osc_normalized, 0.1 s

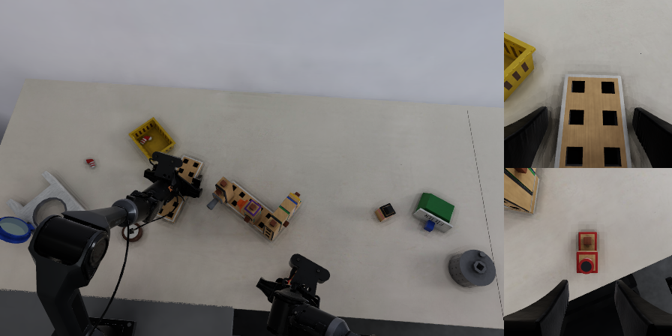R 124 -132 108, 23 -11 -97, -44 -90 -1, 48. L 439 174 18, 67 -23 -71, -31 -95 1, 86. Camera 71 -36 966, 39 2 -92, 6 -100 0

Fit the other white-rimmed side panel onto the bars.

[0.000, 0.000, 0.000, 0.000, 0.000, 0.000, 0.01, 0.000, 0.002, 0.001, 0.000, 0.000, 0.000, -0.75]
